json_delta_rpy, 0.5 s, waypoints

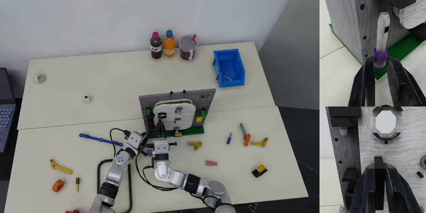R 414 11 176, 99 -3 14, -3 -100 0, 10. L 423 72 52, 72 -58 -38, -63 -78 1, 13. Camera 79 22 1017, 44 -2 -90, -8 -100 -2

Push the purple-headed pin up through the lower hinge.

{"right": {"position": {"x": 0.0, "y": -0.8, "z": -0.4}, "rotation": {"roll": -0.2, "pitch": -0.1, "yaw": -0.2}, "grip": 0.00}, "left": {"position": {"x": 4.0, "y": -14.0, "z": -4.9}, "rotation": {"roll": -0.1, "pitch": 0.2, "yaw": -4.3}, "grip": 0.00}}
